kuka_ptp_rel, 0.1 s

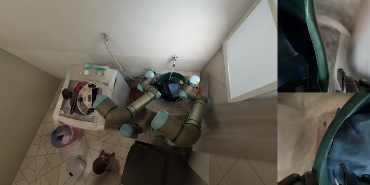R joints 61 -87 119 -135 -89 -30, 511 -331 326, 19 -6 -98, -3 100 -7, 40. L joints 56 -79 113 -134 -97 -35, 510 -14 307, 7 -19 -98, 0 98 -19, 38. Camera 51 -45 1375, 32 19 -93, 15 -98 -15

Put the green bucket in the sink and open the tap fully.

R: PTP_REL {A1 0.15, A2 -1.41, A3 -1.45, A4 2.76, A5 -0.63, A6 0.01}
R: GRIP(50.5)
L: PTP_REL {A1 0.00, A2 -0.90, A3 -0.76, A4 1.70, A5 -0.01, A6 0.01}
L: GRIP(37.2)
